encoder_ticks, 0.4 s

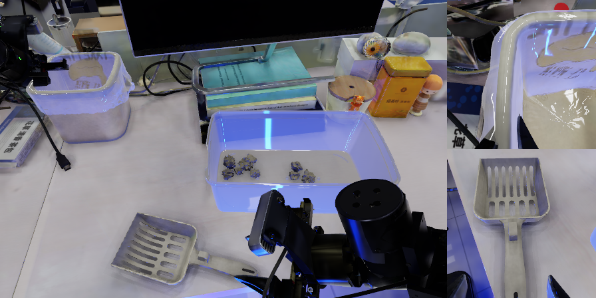R joints 49 74 16 27 -15 -11, 179 -24 75, 32 80 -51, 93 -37 0, 52. L joints 7 124 108 -30 5 7, 584 367 130, 66 0 -75, -1 -100 -1, 10. Camera 4 18 473, 70 -4 -71, -8 -100 -2
2605,2887,2231,2357,1876,1922,52,2129,3462,3277,1707,2107,2127,10

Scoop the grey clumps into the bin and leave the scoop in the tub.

2607,2992,2227,2475,1873,1920,52,2099,3408,3190,1743,2093,2111,0
